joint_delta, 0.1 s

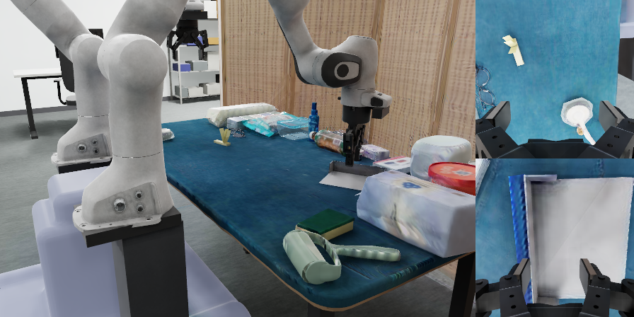R joints -1 30 -5 -117 5 146 6, 595 -311 60, 0 1 -100, -87 -49 -1, 48. L joints -1 -40 1 -153 1 113 46, 335 250 319, -1 0 -100, -100 3 1, 85. Camera -219 -1110 411, 46 84 -30, 87 -48 -1

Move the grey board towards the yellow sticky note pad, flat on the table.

R503542504574496465498499
